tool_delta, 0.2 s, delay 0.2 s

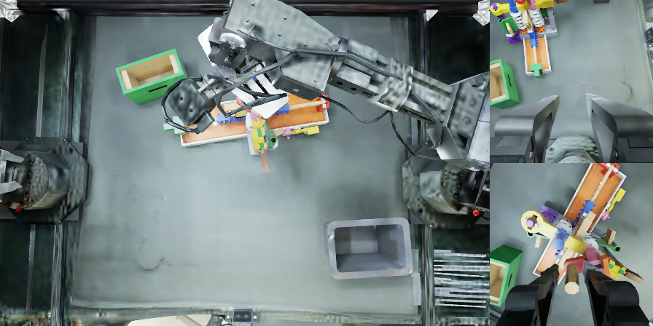R 2 498 163, 1 100 0, 63 -1 -78, 28. L -316 398 18, 69 73 -1, -2 0 -100, 26. Camera 717, 0 100 7, 100 0 0

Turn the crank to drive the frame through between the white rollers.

R494501498502499416501 L500500500500500500500
